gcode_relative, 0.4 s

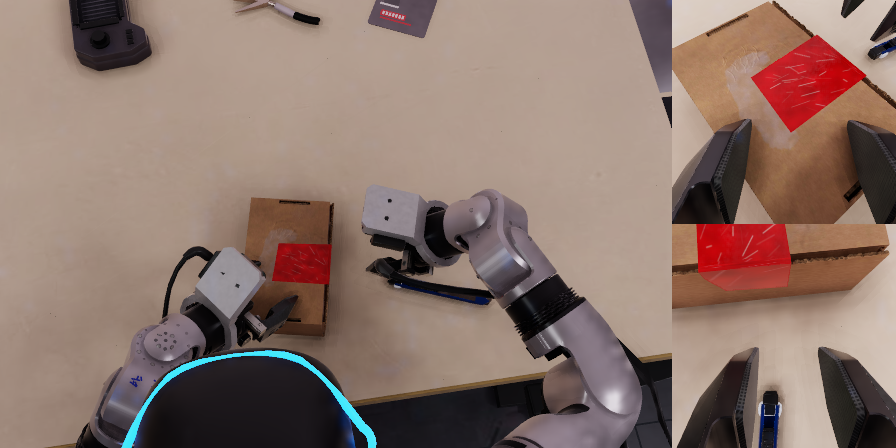R 300 -127 53, 16 61 -78, 96 -28 -2, 34. L 273 -4 65, 54 -64 -55, -76 -65 1, 56. Camera 23 -39 815, 39 -6 -92, -12 -99 1

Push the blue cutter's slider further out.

T1 G91 G1 X-18.7 Y-29.1 Z-8.8 A-0.9 B0.4 C-7.8 S9.2
T2 G91 G1 X0.2 Y0.8 Z1.0 A0.0 B-0.1 C0.1 S56.5
